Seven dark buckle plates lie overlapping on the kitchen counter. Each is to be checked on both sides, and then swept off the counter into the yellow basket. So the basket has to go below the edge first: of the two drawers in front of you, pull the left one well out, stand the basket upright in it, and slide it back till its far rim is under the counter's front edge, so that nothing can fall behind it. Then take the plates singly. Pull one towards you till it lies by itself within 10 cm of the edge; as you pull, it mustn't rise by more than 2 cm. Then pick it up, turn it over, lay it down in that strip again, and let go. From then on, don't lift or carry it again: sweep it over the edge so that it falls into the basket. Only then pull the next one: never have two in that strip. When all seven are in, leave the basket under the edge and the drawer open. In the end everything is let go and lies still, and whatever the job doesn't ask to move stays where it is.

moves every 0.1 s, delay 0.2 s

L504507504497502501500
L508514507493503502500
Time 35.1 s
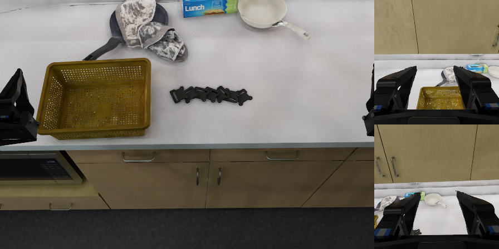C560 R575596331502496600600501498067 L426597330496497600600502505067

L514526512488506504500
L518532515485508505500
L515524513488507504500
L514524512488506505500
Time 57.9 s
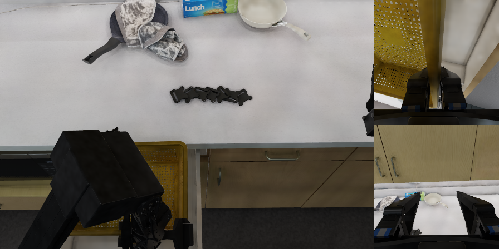C560 R575596331502496600600501498067 L454714297461589525501528404011

L493539498
L493542501
L492530500
L491524502
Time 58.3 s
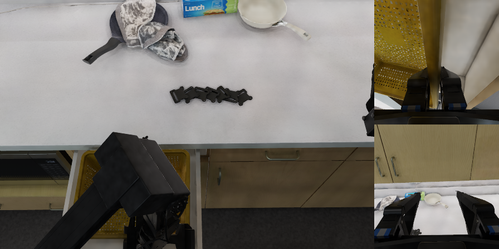C560 R575596331502496600600501498067 L455727298462589526500528404011

L490524505
L489523507499498502490
L489518509500498502490
L489512514500498502490
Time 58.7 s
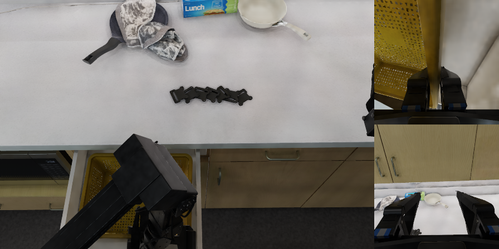C560 R575596331502496600600501498067 L456735300462589526498527404011

L489508518500498502490
L490505519499498502490
L489504517499497503490
L491503511500497502524
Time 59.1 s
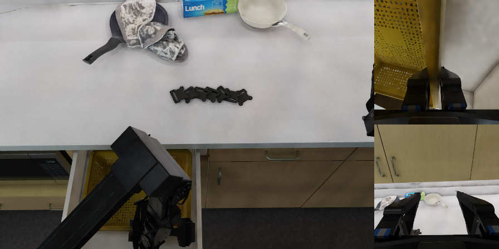C560 R575596331502496600600501498067 L456738306462589526498528404011

L492503505500498502524
L493503500499499502519
L493503497
L496494494
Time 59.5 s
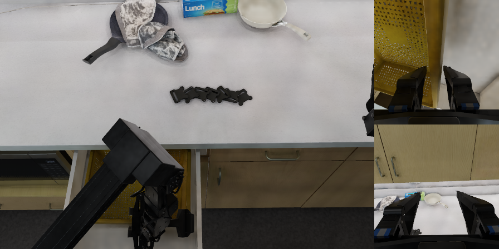C560 R575596331502496600600501498067 L455738310461589526499528404032

L500486492
L507475491
L510469488
L509461490
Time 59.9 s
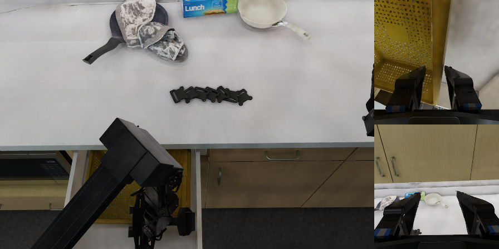C560 R575596331502496600600501498067 L456736310461588525500527404034

L507455493
L502450496
L501448498
L499458498
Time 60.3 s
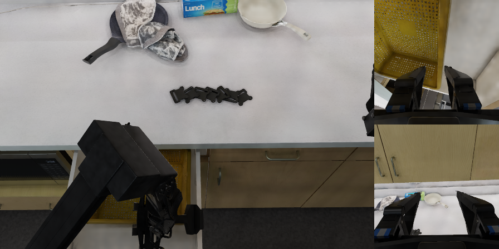C560 R575596331502496600600501498067 L460722309461589525499527404034

L498468498
L496484496
L496494496
L495500495
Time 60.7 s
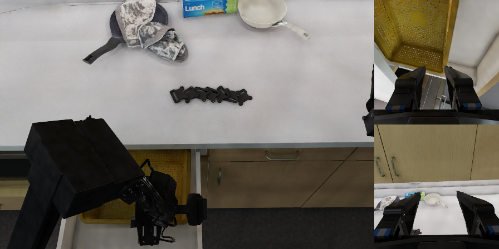C560 R575596331502496600600501498067 L461707310461588525500528404034

L496501495
L496501495
L497501497
L498501498
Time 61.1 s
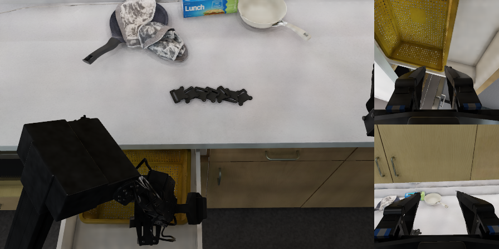C560 R575596331502496600600501498067 L461706309460588525501527404034

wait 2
L499497504500500500506
L500493509500500500507
L500484521501499500519
L500477531501498499516
